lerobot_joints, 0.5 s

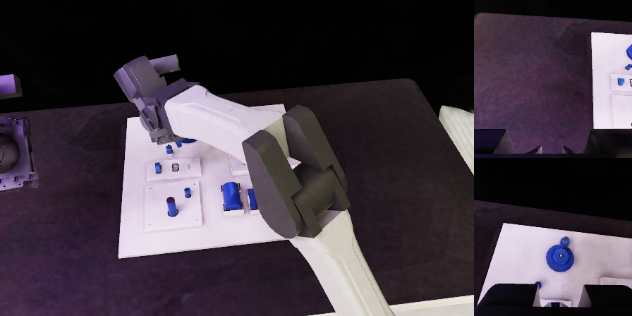R joints 30 133 115 -31 29 18, 530 -20 101, 75 -12 -65, -5 -99 13, 9. L joints -4 87 78 -41 -3 -3, 378 227 192, 64 0 -77, 0 -100 0, 25. Camera -128 -10 731, 67 -14 -73, -21 -98 -1
{"right_j1.pos": 30.3, "right_j2.pos": 132.8, "right_j3.pos": 115.2, "right_j4.pos": -30.6, "right_j5.pos": 28.9, "right_j6.pos": 18.5, "right_grip.pos": 12, "left_j1.pos": -4.2, "left_j2.pos": 86.8, "left_j3.pos": 77.9, "left_j4.pos": -41.5, "left_j5.pos": -2.8, "left_j6.pos": -3.1, "left_grip.pos": 34}

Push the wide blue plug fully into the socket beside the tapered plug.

{"right_j1.pos": 31.6, "right_j2.pos": 135.6, "right_j3.pos": 115.2, "right_j4.pos": -32.0, "right_j5.pos": 31.2, "right_j6.pos": 22.0, "right_grip.pos": 0, "left_j1.pos": -4.2, "left_j2.pos": 86.8, "left_j3.pos": 77.9, "left_j4.pos": -41.5, "left_j5.pos": -2.8, "left_j6.pos": -3.1, "left_grip.pos": 34}
